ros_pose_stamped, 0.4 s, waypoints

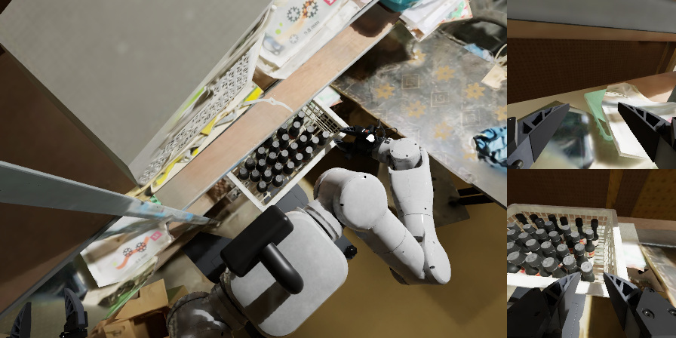R 119 -462 -156, 74 12 -66, 16 -99 0, 39. L 255 424 201, 90 -34 -26, -35 -94 -1, 90. Camera 87 -11 858, 15 -13 -98, -66 -76 0
right_pose: {position: {x: 0.1192, y: -0.4618, z: -0.1563}, orientation: {x: -0.907, y: -0.074, z: -0.413, w: 0.033}}
right_gripper: {position: 0.0388}
left_pose: {position: {x: 0.2551, y: 0.4241, z: 0.2005}, orientation: {x: 0.781, y: -0.144, z: 0.598, w: 0.105}}
left_gripper: {position: 0.0898}

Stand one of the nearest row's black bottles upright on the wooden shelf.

right_pose: {position: {x: 0.1522, y: -0.4440, z: -0.1900}, orientation: {x: -0.932, y: -0.021, z: -0.363, w: 0.009}}
right_gripper: {position: 0.0383}
